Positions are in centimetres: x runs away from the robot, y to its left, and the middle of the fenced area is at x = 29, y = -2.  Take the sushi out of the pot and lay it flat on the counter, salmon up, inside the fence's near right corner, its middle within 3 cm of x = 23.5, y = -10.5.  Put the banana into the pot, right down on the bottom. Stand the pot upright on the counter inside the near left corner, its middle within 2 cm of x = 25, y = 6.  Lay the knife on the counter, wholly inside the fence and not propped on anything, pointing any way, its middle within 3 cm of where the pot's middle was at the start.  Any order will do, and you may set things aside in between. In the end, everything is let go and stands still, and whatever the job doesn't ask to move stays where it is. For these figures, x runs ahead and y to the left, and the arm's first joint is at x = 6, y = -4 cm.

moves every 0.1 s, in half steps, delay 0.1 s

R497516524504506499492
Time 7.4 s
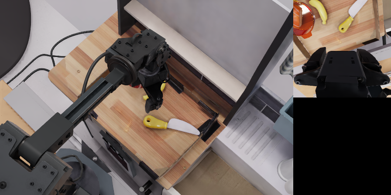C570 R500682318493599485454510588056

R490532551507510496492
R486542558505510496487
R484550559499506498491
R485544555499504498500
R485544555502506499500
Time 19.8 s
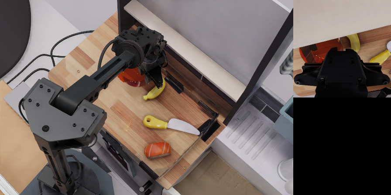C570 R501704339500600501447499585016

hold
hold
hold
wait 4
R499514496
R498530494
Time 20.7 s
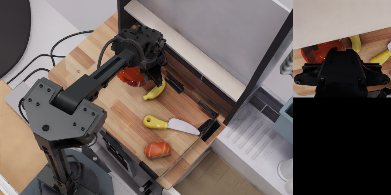C570 R501704339500600501446499584016

R499532496
R498532494
R499524496
R499522496
R499514498
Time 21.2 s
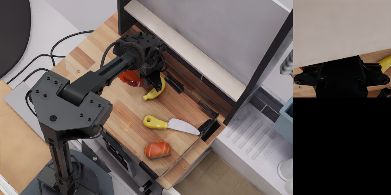C570 R501710339500600501446499584016

R499508498
R499504498498502501493
R499502498500502500493
R500502500500500500491
R500500500500500500492
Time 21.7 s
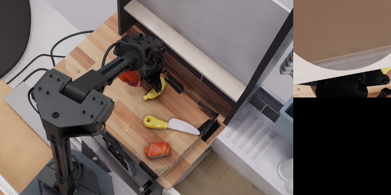C570 R501711339499600500445500584007

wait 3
R501480504501500498497
R504460507503500497497
R504454507
R502456501
R504466505505502496497
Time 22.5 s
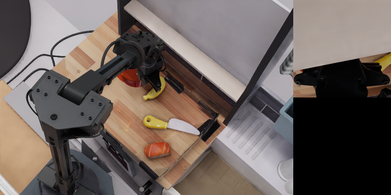C570 R500709338498600498445501584004

R504478505505500496497
R503486503
R503486503
R503486503
R503486503
R502492501
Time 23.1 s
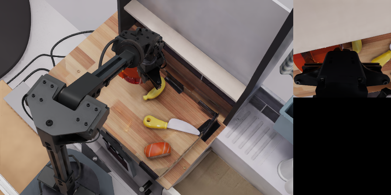C570 R501706339499600499446500584004

R502496501
hold
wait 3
R484504480500484500497
R469506461500468500497
R460508449498460501497
